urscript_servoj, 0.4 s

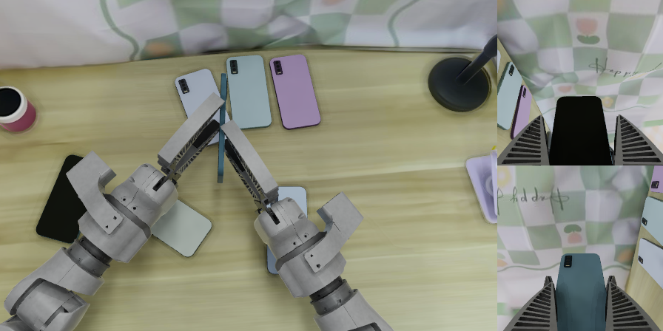R joints -99 -6 -11 -116 88 -20 9, 499 18 153, 85 53 9, 8 5 -100, 70. L joints 87 -5 -16 -112 -87 56 -2, 534 43 158, 77 -64 3, -9 -5 99, 94. Camera 255 13 773, 31 -3 -95, -2 -100 3
servoj([-1.7266, -0.1033, -0.1850, -2.0313, 1.5412, -0.3515, 0.1554]) # right
rq_move(105) # right
servoj([1.5223, -0.0891, -0.2725, -1.9599, -1.5128, 0.9710, -0.0371]) # left
rq_move(54) # left

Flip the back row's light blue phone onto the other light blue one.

servoj([-1.7266, -0.1020, -0.1848, -2.0321, 1.5414, -0.3511, 0.1545]) # right
rq_move(142) # right
servoj([1.5297, -0.0657, -0.2492, -1.9620, -1.5238, 0.9390, -0.0370]) # left
rq_move(51) # left
